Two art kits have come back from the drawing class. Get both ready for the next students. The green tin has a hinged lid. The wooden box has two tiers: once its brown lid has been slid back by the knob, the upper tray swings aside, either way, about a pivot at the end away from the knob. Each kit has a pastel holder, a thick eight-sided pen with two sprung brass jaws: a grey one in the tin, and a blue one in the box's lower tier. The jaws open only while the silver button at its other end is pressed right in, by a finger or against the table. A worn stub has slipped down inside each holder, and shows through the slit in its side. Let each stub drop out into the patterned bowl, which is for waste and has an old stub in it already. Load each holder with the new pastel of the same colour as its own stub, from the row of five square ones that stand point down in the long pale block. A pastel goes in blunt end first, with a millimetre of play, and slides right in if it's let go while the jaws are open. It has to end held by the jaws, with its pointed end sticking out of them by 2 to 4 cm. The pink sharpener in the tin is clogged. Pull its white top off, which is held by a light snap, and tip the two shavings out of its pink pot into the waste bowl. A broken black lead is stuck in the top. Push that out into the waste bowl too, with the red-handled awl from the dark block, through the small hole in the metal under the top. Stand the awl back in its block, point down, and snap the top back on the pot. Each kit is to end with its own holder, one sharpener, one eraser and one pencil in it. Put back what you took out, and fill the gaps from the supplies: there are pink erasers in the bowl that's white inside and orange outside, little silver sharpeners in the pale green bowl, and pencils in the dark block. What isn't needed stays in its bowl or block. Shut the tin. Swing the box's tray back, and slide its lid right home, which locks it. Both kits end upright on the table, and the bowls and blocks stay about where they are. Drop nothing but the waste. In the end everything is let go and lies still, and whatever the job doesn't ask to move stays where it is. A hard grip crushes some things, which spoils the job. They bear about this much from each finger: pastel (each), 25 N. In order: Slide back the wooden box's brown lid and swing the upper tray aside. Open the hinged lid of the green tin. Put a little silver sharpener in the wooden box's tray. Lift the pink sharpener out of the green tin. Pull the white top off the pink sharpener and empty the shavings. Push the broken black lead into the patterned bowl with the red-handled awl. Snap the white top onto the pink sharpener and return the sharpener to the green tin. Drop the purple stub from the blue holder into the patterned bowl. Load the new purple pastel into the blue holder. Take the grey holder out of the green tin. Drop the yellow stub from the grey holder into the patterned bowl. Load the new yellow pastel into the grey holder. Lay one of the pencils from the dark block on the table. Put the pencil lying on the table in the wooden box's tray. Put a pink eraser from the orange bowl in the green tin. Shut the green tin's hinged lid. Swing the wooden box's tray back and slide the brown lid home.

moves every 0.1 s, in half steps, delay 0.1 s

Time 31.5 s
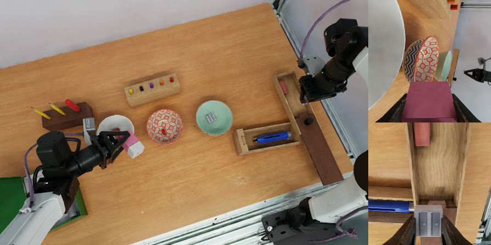C572 R586661320500600495596501526023 L461664295577534554525406524036

R508504515510494503490 L632410574535576448490
R506498513508496502490 L604418544531566464490
R505498510508496502490 L579430523525554474490
R506496508506496502490 L549446499518536485490
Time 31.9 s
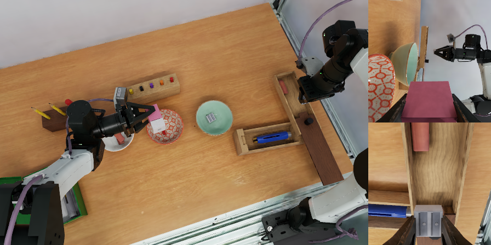C572 R586663321500600496596501528023 L479659310595507531504401509036

R506496508506496502490 L528456490516524490490
R504494508506496502490 L517462487513516494490
R501494504 L515468492514510496490
R497494503 L514472494513508498490
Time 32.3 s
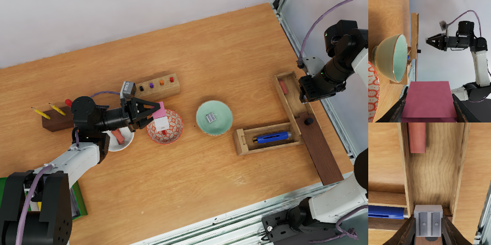C572 R587663322500600498596501529023 L483656310598501522500400507036

R497494501 L514474496513506500490
R498494499 L511478497511506499490
R498494499 L509484499506504500490
R498494499 L504488499
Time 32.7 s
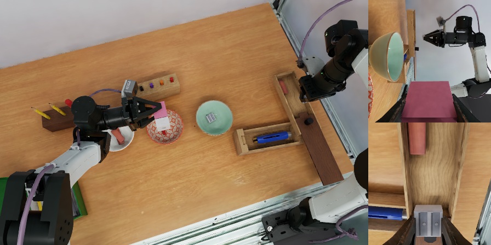C572 R587663322500600498595501530023 L484654310598500519499400503036

R498494499 L500496500
R498494499
R500494500
R500496500
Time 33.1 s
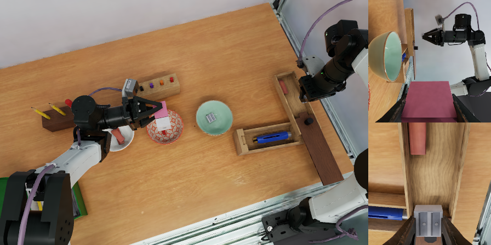C572 R587663322500600498595501530023 L484653310598500518499400502036

hold
hold
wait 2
R504518501
R509534505500502500490
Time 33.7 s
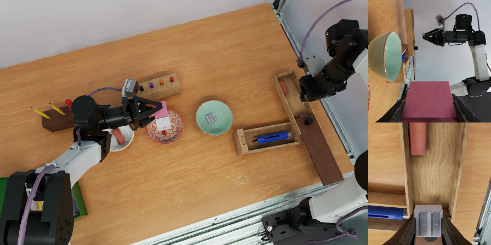C572 R587663322500600499595501530023 L484653310598500518499400502036

R509550505
R506552508
R503542511
R500538513
